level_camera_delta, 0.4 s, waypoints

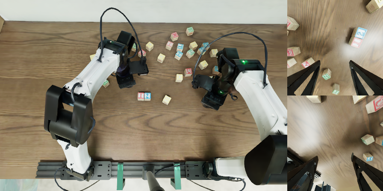R 282 664 220, 0 100 -1, 49 1 87, 79. L -56 696 316, 14 99 6, 25 2 -97, 71. Camera 787, 2 95 32, 100 -2 0

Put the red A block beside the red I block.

R500500500500500500501 L429500576490456514490
